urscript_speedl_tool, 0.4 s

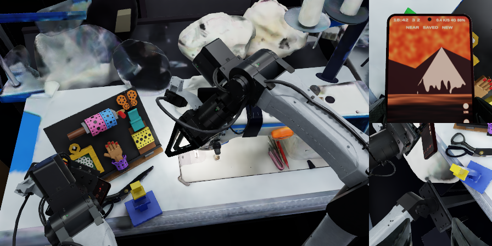R -19 527 313, -69 65 -30, 37 68 64, 38. L -258 650 288, -35 73 59, 41 -44 80, 74. Camera 820, 0 81 58, 100 0 0

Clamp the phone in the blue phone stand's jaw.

speedl(in_tool([0.000, 0.000, 0.000, 0.00, 0.00, 0.00]), a=5) # right
rq_move(159) # right
speedl(in_tool([-0.088, 0.135, -0.109, -0.42, -0.09, -0.19]), a=5) # left
rq_move(96) # left
